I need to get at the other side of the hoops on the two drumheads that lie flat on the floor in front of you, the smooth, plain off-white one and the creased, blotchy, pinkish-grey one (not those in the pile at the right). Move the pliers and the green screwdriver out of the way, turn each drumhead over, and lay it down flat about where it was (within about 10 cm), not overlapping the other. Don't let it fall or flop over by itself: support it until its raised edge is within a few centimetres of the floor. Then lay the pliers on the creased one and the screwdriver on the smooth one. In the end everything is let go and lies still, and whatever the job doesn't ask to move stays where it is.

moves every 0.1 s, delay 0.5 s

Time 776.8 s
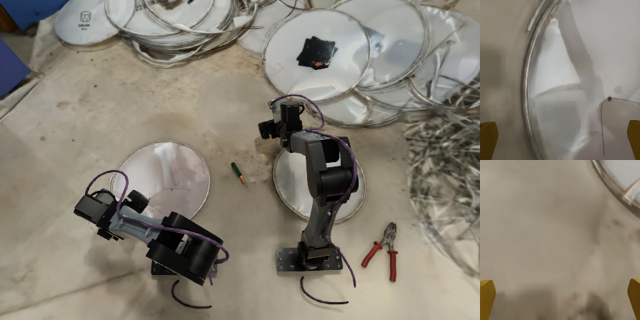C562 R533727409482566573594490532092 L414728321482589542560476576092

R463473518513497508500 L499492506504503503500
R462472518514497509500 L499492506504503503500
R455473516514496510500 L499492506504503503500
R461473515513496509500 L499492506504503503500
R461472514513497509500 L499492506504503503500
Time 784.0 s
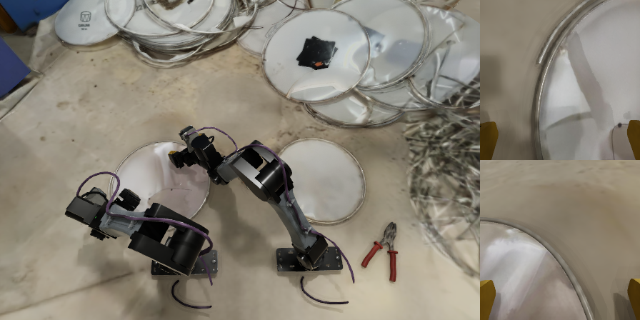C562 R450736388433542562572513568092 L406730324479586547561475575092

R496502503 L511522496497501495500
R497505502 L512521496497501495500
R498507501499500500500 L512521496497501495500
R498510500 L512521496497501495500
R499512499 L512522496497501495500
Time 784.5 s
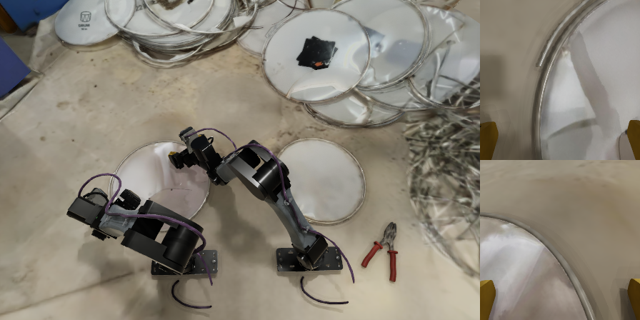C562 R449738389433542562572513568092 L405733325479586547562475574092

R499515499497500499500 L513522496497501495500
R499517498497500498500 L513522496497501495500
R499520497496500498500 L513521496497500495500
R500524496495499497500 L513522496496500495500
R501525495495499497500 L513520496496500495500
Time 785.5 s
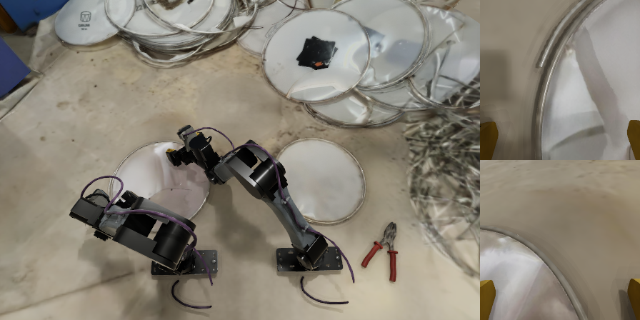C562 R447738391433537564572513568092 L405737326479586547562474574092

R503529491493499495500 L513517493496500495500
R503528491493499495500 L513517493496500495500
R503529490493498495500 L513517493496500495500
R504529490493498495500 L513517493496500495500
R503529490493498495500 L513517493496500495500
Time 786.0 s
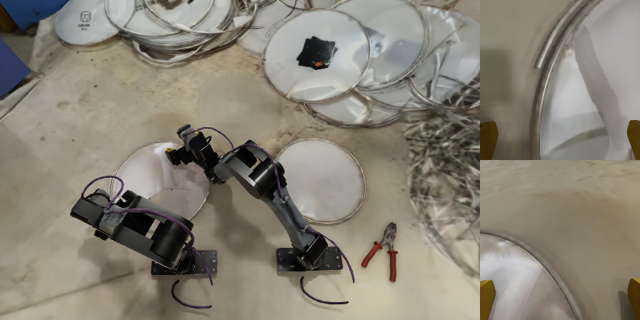C562 R446738392433536565572513568092 L405737326479586547562474574092

R503529490493498495500 L511514494497500495500
R503529490493498495500 L511513494496500495500
R504529490493498495500 L512513494496500495500
R504529490492498495500 L512513493496500495500
R504524484493498496500 L514511498496500494500
R504519479494498496500 L516508503496500494500
R500519476494497497500 L519508505497500494500
R497520473494496496500 L520508505497499493500
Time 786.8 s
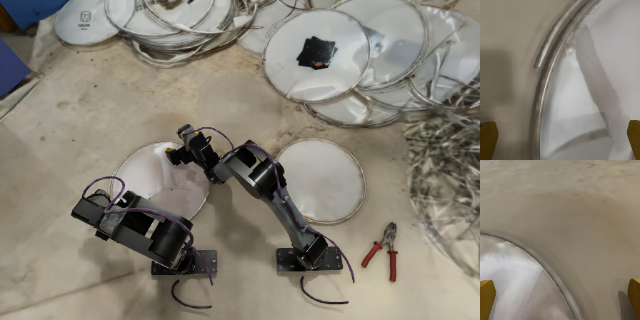C562 R446738392433536565572513568092 L405738326479586547563475574092

R493520471493496496500 L519509502497499493500
R489519469492495496500 L519509500497499493500
R488520469491494496500 L519509498498499493500
R489520469491493496500 L519509497498499493500
R490521470490492496500 L521509498499500492500
R488522468490491496500 L523508500499501491500
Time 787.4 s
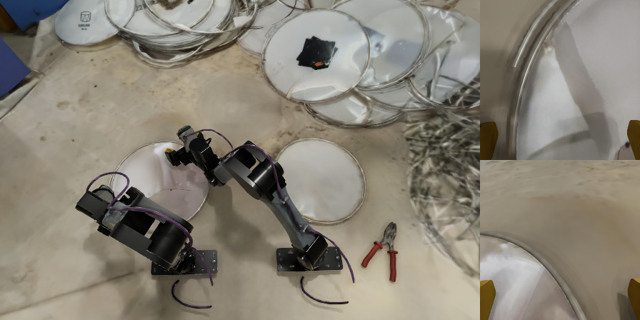C562 R446737391433533566573513567093 L407738330481586548564474572092

R485522465489490497500 L527508502500502490500
R483522462489489497500 L530508503501503489500
R485523464489490497500 L530507503501503489500
R487523465488490496500 L531507504502504488500
R486524464488489497500 L533507505502504487500
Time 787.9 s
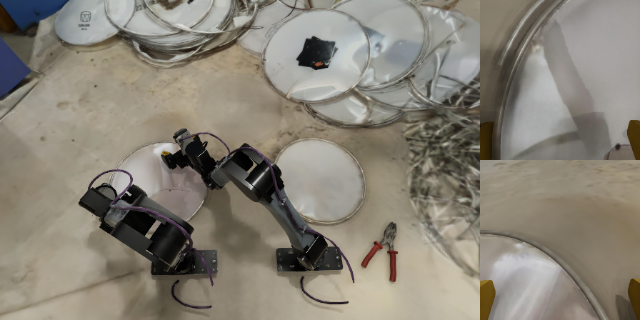C562 R443736388432532566572513568093 L408738331480586547563474573092

R484523461488489497500 L535506506503505486500
R482523459488488497500 L536506507504505486500
R480523457487487497500 L538506508504506485500
R478523455487487497500 L539505509505507485500
R479523456487487497500 L539505508505507485500
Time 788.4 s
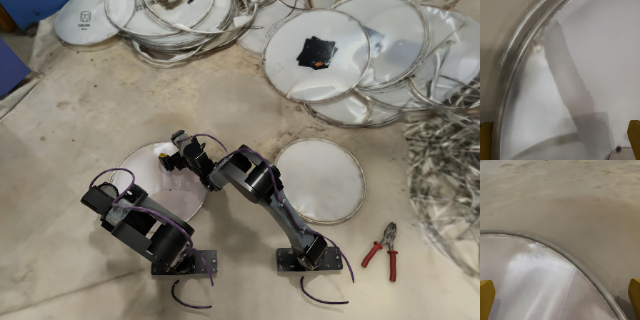C562 R441736386431532565571513569093 L408738331479586546563476574093

R479523456487487497500 L539505508505507484500
R479523456487487497500 L539505508505507484500
R479523456487487497500 L539505509505507484500
R479523456487487497500 L538504509506508484500
R479523456487487497500 L538504509506508484500
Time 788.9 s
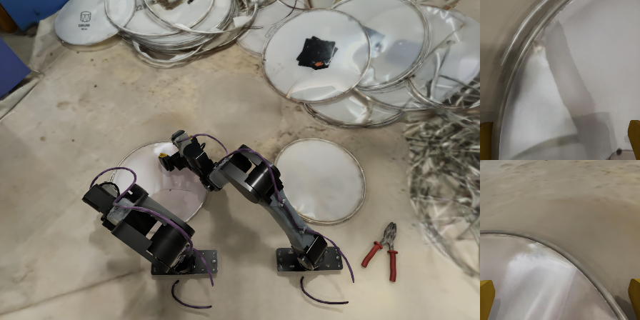C562 R441736386431532565571513569093 L408738332477587545562477575093

R479523456487487497500 L538504509506508484500
R479523456487487497500 L538504509506508484500
R478519455488487498500 L539504509506508484500
R477515455488487498500 L540504510506508484500
R476512455484486497500 L540504510506508484500
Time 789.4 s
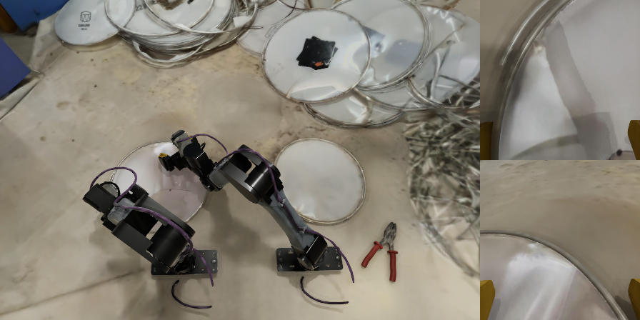C562 R441736386431532565571513569093 L408738332477587544562478576093

R475509455479485495500 L540504510506508484500
R473504456474483494500 L540504510506508484500
R470497458470482494500 L540504510506508484500
R471492455472477496500 L540504510506508484500
R472487450474473498500 L540504510506508484500
R474484447477469499500 L540504509506508484500
R475483445479467499500 L540504509506508484500
R477483445478466498500 L540504509506508484500
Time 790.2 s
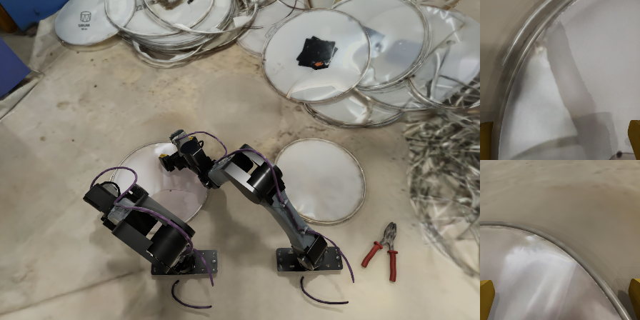C562 R442738386435545561573514567093 L408739332476587544561478576093

R480482445477467497500 L539504509506508484500
R483481446476467496500 L539504509506509484500
R486482447476468495500 L539505509506509484500
R491482454474477502489 L536505507505508485500
R496487460470486507489 L534505506505508485500
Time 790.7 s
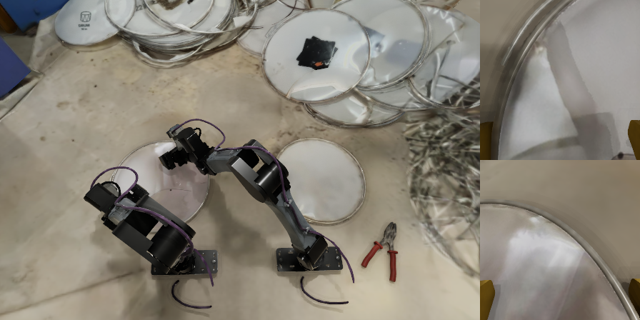C562 R442738384433560544566520573093 L408738332476587544561478576093

R502495464467493511486 L532505504504507486500
R501493469466497514491 L529505503504507487500
R500489476467500517488 L527506501503506487500
R501488480468502518492 L524506499503506488500
R502489484468503519488 L522506498502505489500
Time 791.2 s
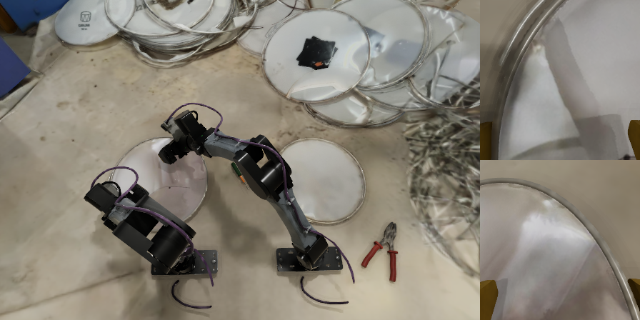C562 R442732383432570521554528579084 L408738332477587544561478576093

R503490487470505519491 L520507496501504490500
R505492485471500520485 L520507496500504490500
R506492482472496521489 L520507496500504490500
R505490480473492523485 L520507496500504491500
R505491479474490524490 L519507496499504491500
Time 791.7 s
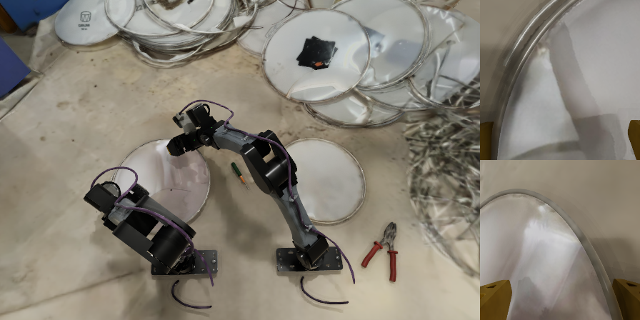C562 R447730384425565509555556562065 L409738332478586546561476575093

R505492478475489525484 L519508496499504491500
R505491477475489525489 L519508496499503491500
R499487473480489520491 L519507496499503491500
R492482470486489514500 L519508496499503491500
R489479471492490510500 L519508495499503491500
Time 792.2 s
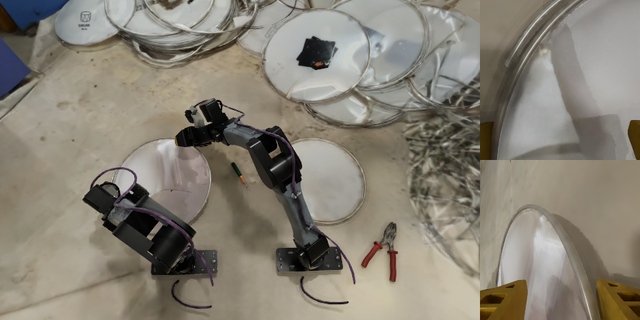C562 R450728386413549498544580541041 L409738332478586547562475574093

R488479472494491507500 L519508495499503491500
R490479474496492505500 L513506494499503492500
R491477477497492505500 L507504492498502494500
R493476480498493505500 L505503492498502495500
R497479484499494505473 L501502491497501496500
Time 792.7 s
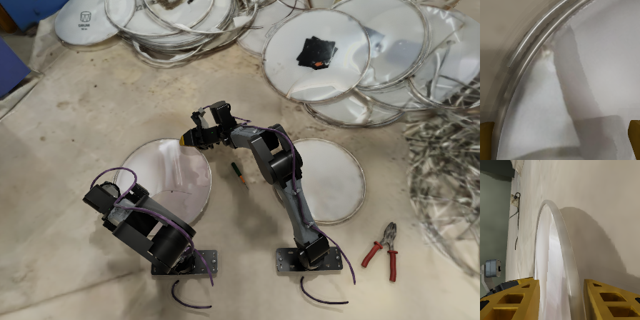C562 R451727383406533488529592526027 L409738332479586547562475574093

R500482487499494505473 L499501492497501497500
R501485488500494505486 L499501492497501497500
R502492490501495503487 L498501492496501498500
R504494491502495502487 L495501492496501499500
R505495492503495502490 L494500492496501499500
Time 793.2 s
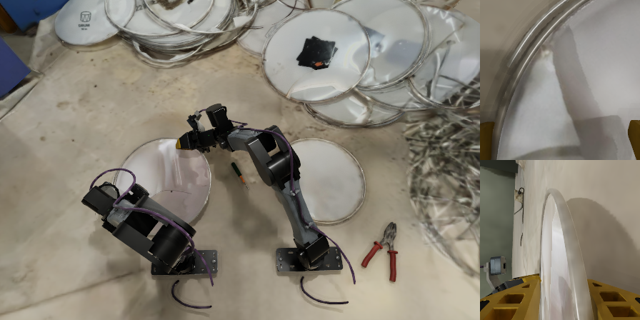C562 R449727379406531485527594523021 L409738332480585548562473573093

R506495493503495502490 L494499493497500500500
R506495493503495502490 L496499494497500499500
R506495493503495501490 L497499496497501499500
R505495492503495501490 L498499496497501499500
R505495492503495501490 L498500496
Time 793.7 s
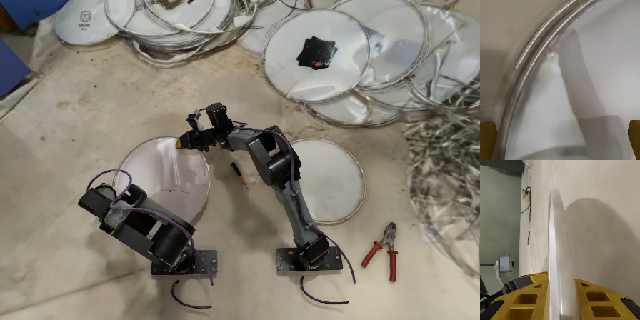C562 R448725379405528483524595520013 L407737331480585548562473573093

R505495492503495501490 L499500495
R506495493503495501490 L499500495
R506495493503495501490 L499501495
R505495493503496501490 L498500495
R504496493503496501490 L498500496
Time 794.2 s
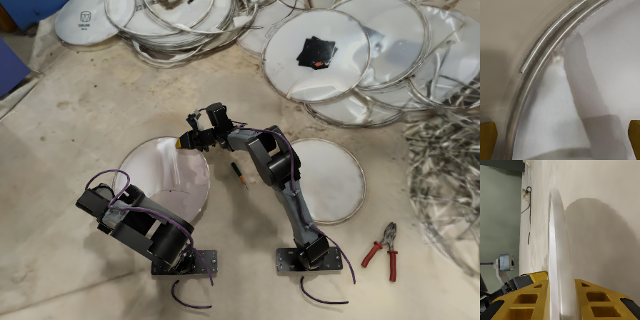C562 R448725379405528483524595520013 L406737330480585548563474573093

R504496493503496501490 L498500496
R504496494503496501490 L499500496
R504496494503496501490 L498500496
R504496494503496501490 L498500496
R504496494503496501490 L499500496
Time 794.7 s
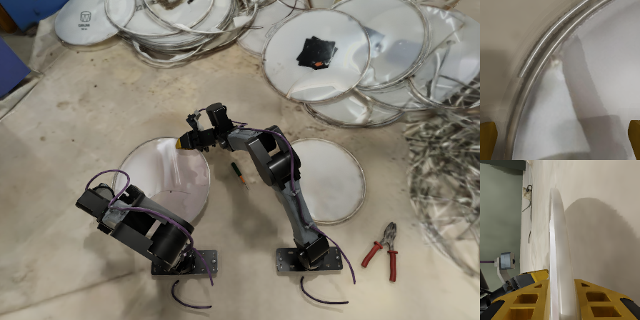C562 R448724378406527482523595520012 L406737330480586548563474573093

R504496494503496501490 L499500496
R503496494503497500490 L498500496
R503497496503498500490 L498500496
R502498497503498500490 L499500496
R502500497503499500490 L499501496
R502500498503499500490 L499501495
R502500498503499500490 L499501495
R502500498503499500490 L499501495
R502500498503499500490 L499501495
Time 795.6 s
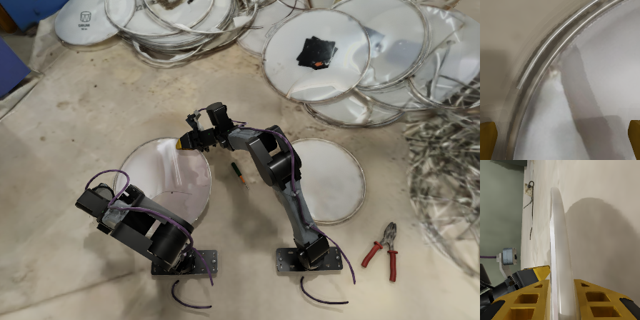C562 R449723377406527479522595521012 L406737330480585548563474573093

R502500498503499500490 L499501495
R502501498 L500501496
R501502498 L501501497
R501503499 L501501498
R501504499 L501502498
R502504499 L501502498
R502504499 L499488498
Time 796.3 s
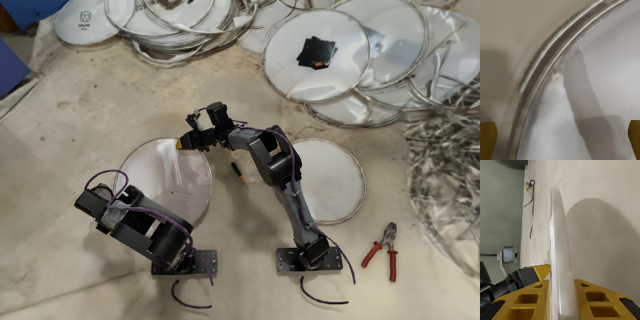C562 R449723377406526479521595523012 L406737330480586547563474573093

R501504499 L496474498499499500500
R502505499 L485464497498496501500
R501505500 L476460496499494503500
R501506500 L474464494498493503500
R501491499504500500490 L473473490497492502500
R500476498508499501490 L472479489496491501500
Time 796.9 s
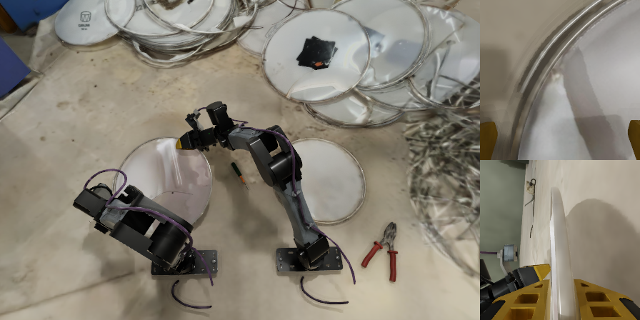C562 R449722377406526478521595524012 L406736330482587546563474573093

R499462497512498502490 L468483488496490500500
R499467498510499502490 L477491491496493499500
R499465500511500502490 L476491489496492500500
R497463501513500502490 L474489488496492500500
R496456500515500503491 L467485486496490501500
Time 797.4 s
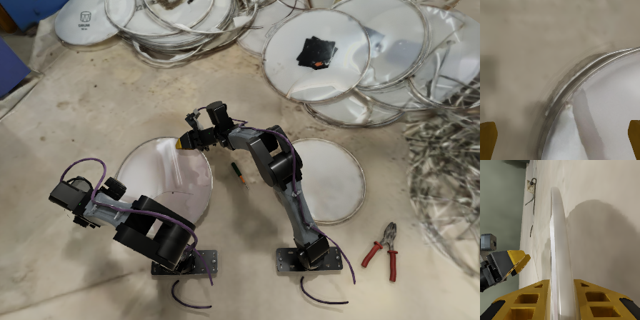C562 R449721377406526478520595525012 L395721329474585545559477578093

R495460502513501503491 L474488489497492501500
R494454502514501504491 L475489487497492501500
R494449503514501504491 L474489485497491500500
R494441503516501505491 L466486482497489501500
R494447504513501504491 L475489486497492501500
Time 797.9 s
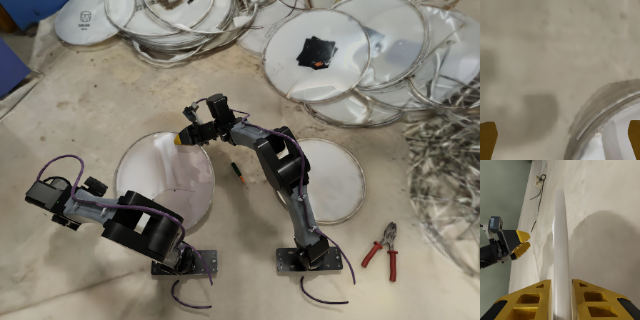C562 R450708374406526477515591539010 L381715325469587539550480584093

R494446501513501505491 L476490484497491501500
R494445497512500505491 L474490481497491500500
R495442493512499506491 L467487478497489501500
R494438491514498507491 L464485474496488501500
R495438491515498508491 L467486474496488501500
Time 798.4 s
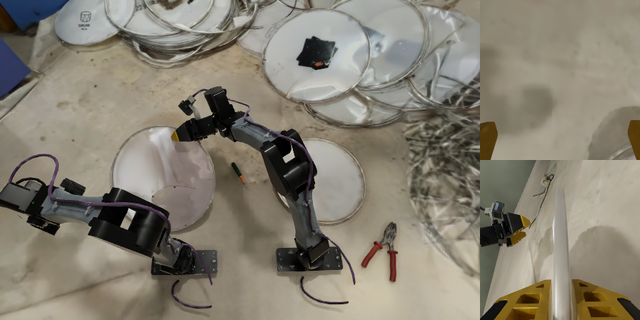C562 R450698373406526478511583554010 L371709320464586535544483588093

R495441490515498507491 L469487473496488500500
R496442488517498508491 L481494480497491499500
R496442485519498508491 L492499488498494499500
R497442483522497509491 L500503495499496498500
R498443481523497509491 L501503498499497498500
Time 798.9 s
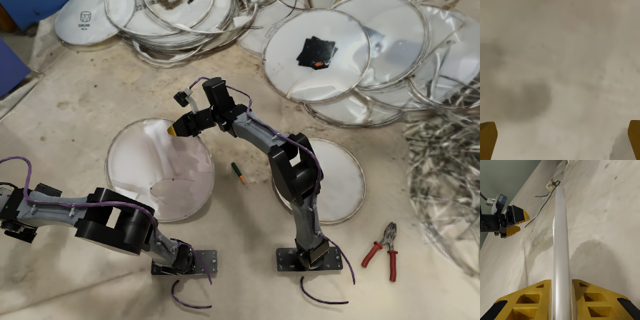C562 R449686371405526480505571570010 L358703313458586528535487593093

R499448481524497509491 L500503498499497499500
R499454481524498509491 L499502498499497499500
R500461480523498508491 L499502498499497499500
R500469479523498508491 L499502498499497499500
R500474480524497508491 L498502499499497500500
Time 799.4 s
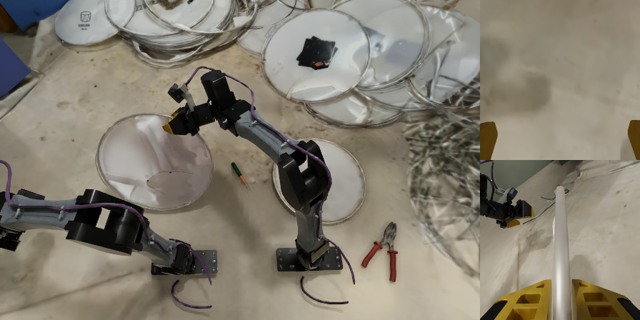C562 R449672366405524481495550586010 L352701307456586524529489595093

R500477481525497509491 L498501499500497500500
R499476482526498510491 L498501499500497500500
R499475482527498510491 L498501499500497500500
R499476482528498511491 L498501499500497500500
R499476483529497511491 L498501499500497500500
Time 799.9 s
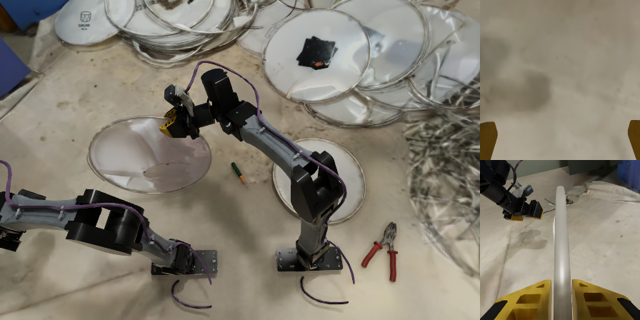C562 R450663357404523481485517597010 L353701307456587523529489595093

R499481484529497511491 L498501499
R498484485529497510491 L498501499
R498489485529497510491 L498501500
R498491486529497510491 L498501500
R498494487529497510491 L498501501
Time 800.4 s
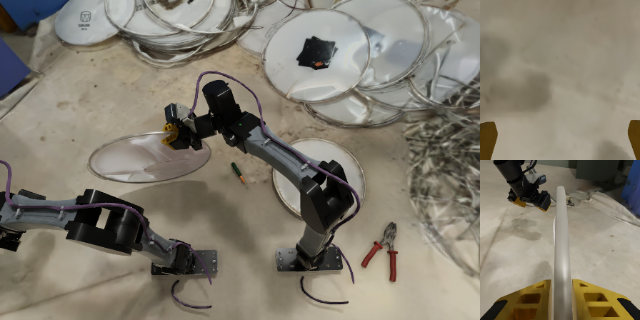C562 R452663350405523480477489597010 L353701307456587523528489595093

R497495489530497510491 L498501501
R497497490530496510491 L498500501
R497499491530496510491 L499500501
R497504493530495510491
R496508494530495509491
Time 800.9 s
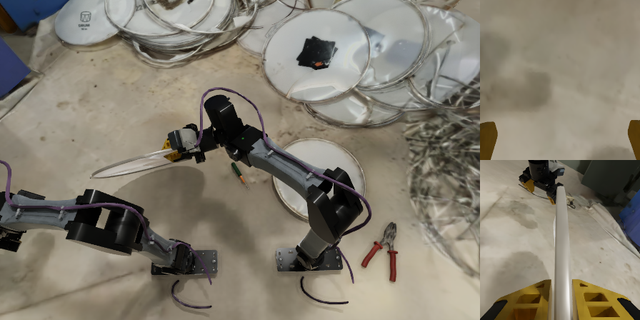C562 R453670342405525479470455584010 L353701306456587522526489596093

R496511496530494509491
R495514498530494509491
R495517501530493508491
R495520503529493508491
R494526504522496508491
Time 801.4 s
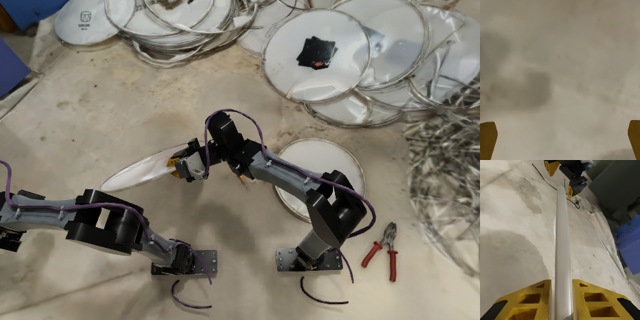C562 R454680337407529478464432565010 L353701306456587522526489596093

R495531503515498509491
R495532504510501510491
R492514506507502510491
R491509508506502511491
R490512508504503511491
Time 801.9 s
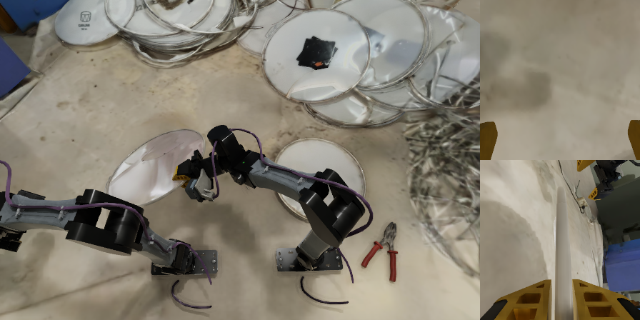C562 R456692333408532478462414533010 L353701306456587522526489596093

R494525508503503510491
R497529508501503509491
R499528508499503507491
R500522506496503505491
R501521505491503501515
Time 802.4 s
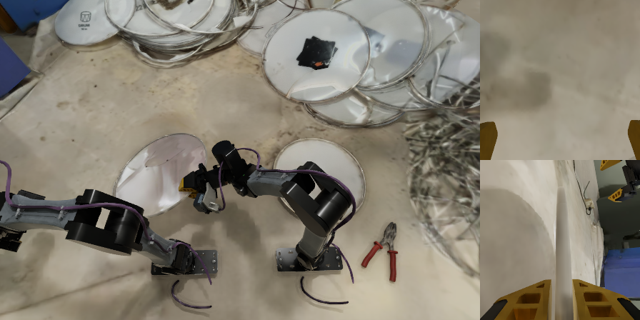C562 R458708332408531478464409522010 L353701306456587522526489596093

R502521504488503498515
R502519503487503497512
R501514503487504497519
R501512504487504496518
R501512504486504495509
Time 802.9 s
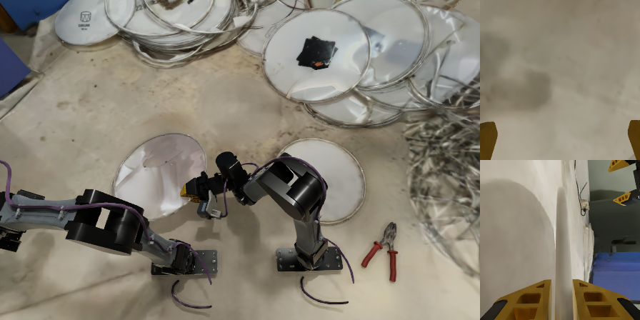C562 R457719333405525480472405511011 L352701306456587522526489596093

R500513504486504495500
R500513504484504493517
R499514505482504490516
R498512506482504490508
R499508506481505488509
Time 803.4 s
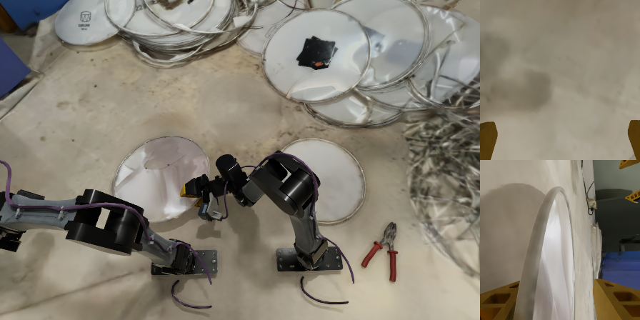C562 R458725333406528479469406515041 L352701306456587522526489596093

R501505504480505486509
R501503504482505488500
R502504503484506490500
R502503503487506493500
R501502504489506495500
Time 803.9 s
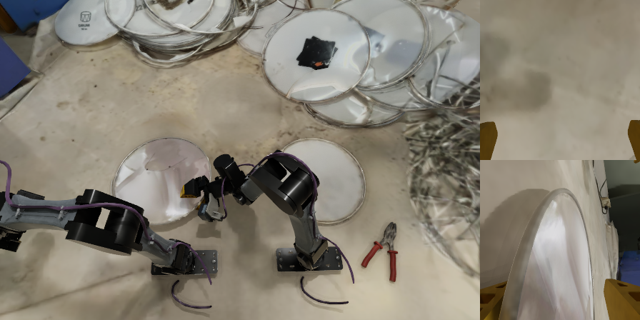C562 R458729332410535476459412523061 L352701306456587522526489596093

R501502505489506495500
R500502505489506495500
R500502505490506496500
R500502505490506496500
R500501505490506496500
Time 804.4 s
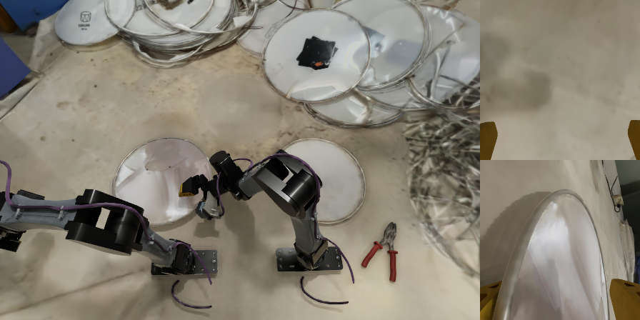C562 R458729332412540473453416528066 L352701306456587522526489596093

R503504503485506490500
R505507501480506484500
R508510498475507478500
R512512495473507475500
R518512489476507478500
R522511484479507481500
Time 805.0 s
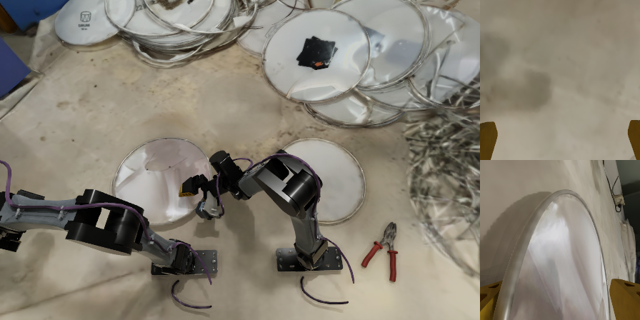C562 R458729332413540473453416528066 L352701306456587522526489596093

R523508484483507485500 L501503515500503501500
R522506485486507489500 L502505530500507503500
R520505487489507492500 L503506543500509504500
R515504492490508494500 L501504537501508504500
R512501495491508494500 L501502535501507504500
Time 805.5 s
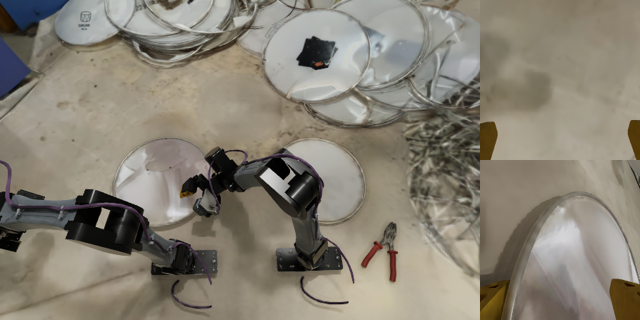C562 R460732330421552466438432539066 L352701306456587522526489596093

R511499497492508495500 L501502535501507505500
R511497496492508495500 L503504541502508505500
R509497498492507495500 L504503535502507504500
R508494499492507495500 L505503535502506504500
R509492498492507495500 L506502535502506505500
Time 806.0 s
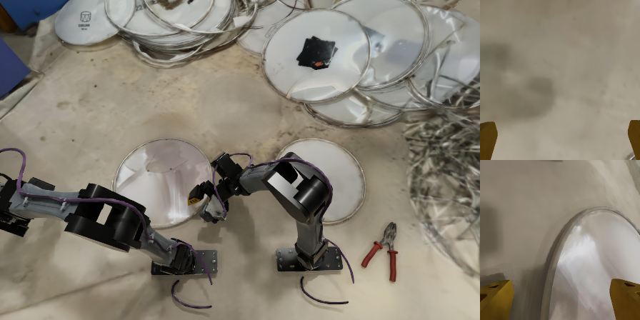C562 R467733325425555463434439543066 L354704318456586526536490593093

R510489497492508496500 L509503542502508506500
R509491497491508496500 L507502535502507504500
R507487500490508495500 L508502534503506504500
R506482504490509494500 L509501534503506505500
R505474506490509494500 L512502539503507505500
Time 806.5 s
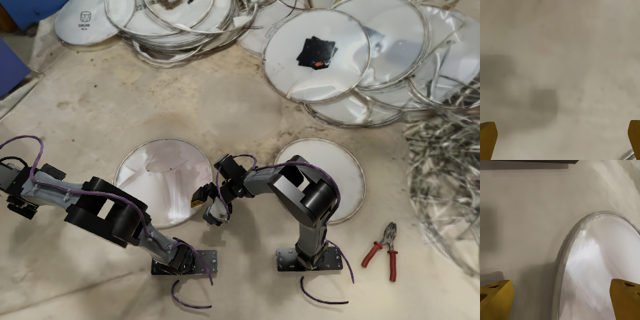C562 R470731323426556463433439543066 L356706331456584531545491589093

R502476508491509495500 L511500534503506504500
R505479515490513495500 L511500533503506505500
R511485519488517493500 L513501532503506505500
R515484524486521492500 L517502537503507505500
R511486521487519493500 L514500533504506504500
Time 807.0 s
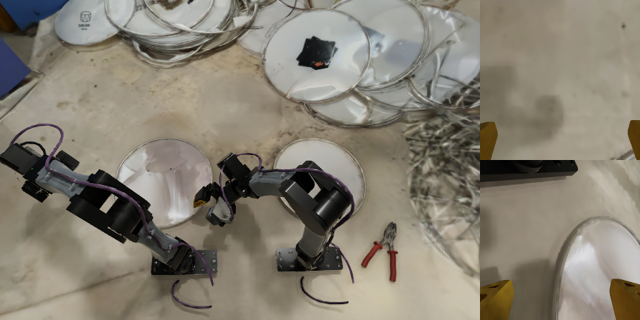C562 R473726321426556464433440544066 L360708345456582537555492583093

R511489521487519493527 L515500532504506504500
R512492522486520493527 L516501531504506504500
R516493525486522493514 L520502536504507504500
R512493521488520495500 L517501531504506504500
R512493520488520495500 L519500530504506504500
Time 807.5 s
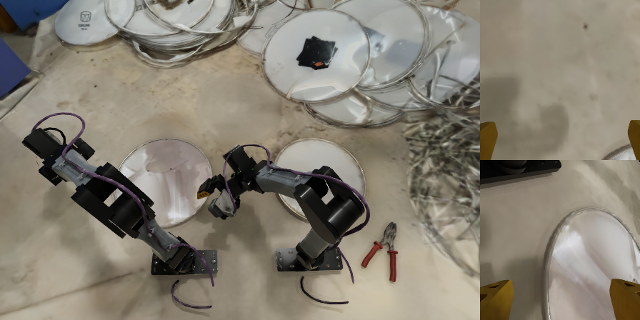C562 R477719327423557471437442552066 L368710361458579544566493575093

R514495520486521495500 L520500529504506504500
R518497522485523495500 L525500534505507504500
R515499518486520495500 L520499529504506503500
R515499516486520496500 L521499527505506503500
R517500515485521496500 L522499527505505504500
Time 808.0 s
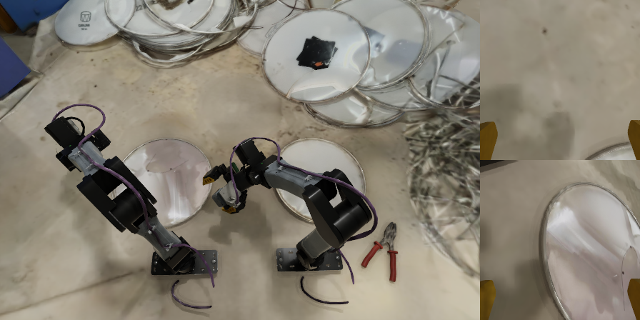C562 R482718332422559478442448563092 L375712371460577550573494569093

R521500518485523496500 L528500530505506504500
R517501513485520496500 L524499526505506503500
R518503512485520496500 L524498525505506503500
R519503511484521497500 L525499524506505503500
R523503514484524497500 L530500527506506503500
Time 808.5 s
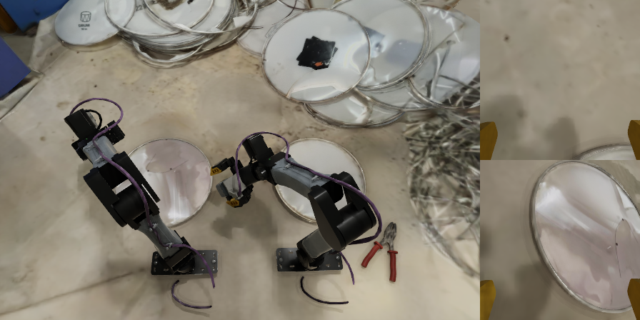C562 R487716340421561489453453574092 L385714382463574556579494561093

R519502511485521498500 L527499524505506502500
R518502510485521498500 L527498523505506502500
R520503511485521498500 L527497522506506502500
R524503513484523498500 L533499524506506502500
R519503510485521499500 L529499521505506502500
